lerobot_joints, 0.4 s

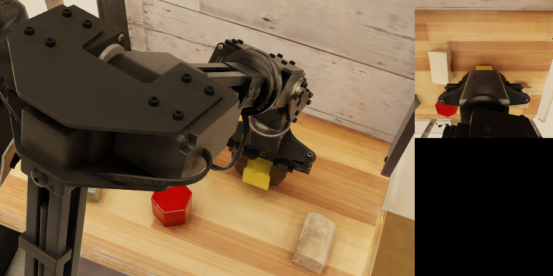R joints -13 23 25 3 43 -14, 304 -63 38, -1 0 -100, -1 -100 0, 29. Camera -3 -122 640, 46 18 -87, 36 -93 0
{"j1.pos": -13.0, "j2.pos": 23.1, "j3.pos": 24.8, "j4.pos": 2.9, "j5.pos": 42.6, "j6.pos": -14.3, "grip.pos": 51}

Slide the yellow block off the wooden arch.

{"j1.pos": -13.3, "j2.pos": 25.1, "j3.pos": 23.8, "j4.pos": 2.6, "j5.pos": 41.0, "j6.pos": -14.8, "grip.pos": 0}
